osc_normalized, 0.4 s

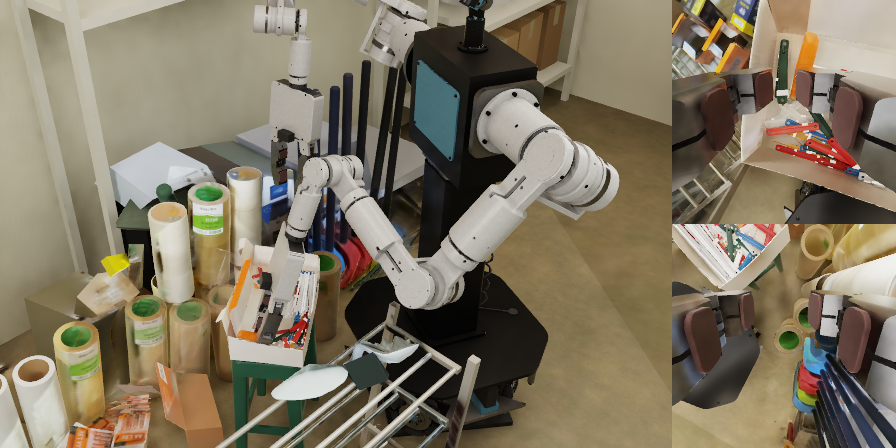R 373 -249 655, 12 7 -99, 43 -90 -1, 68. L 567 128 492, 33 2 -94, -24 -97 -11, 30. Camera 862 1478 1755, -28 -78 -56, -94 34 0

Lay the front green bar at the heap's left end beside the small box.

[0.000, 0.000, 0.000, 0.000, 0.000, 0.000, -0.40, -0.028, 0.003, 0.083, 0.002, 0.006, -0.002, 0.31]
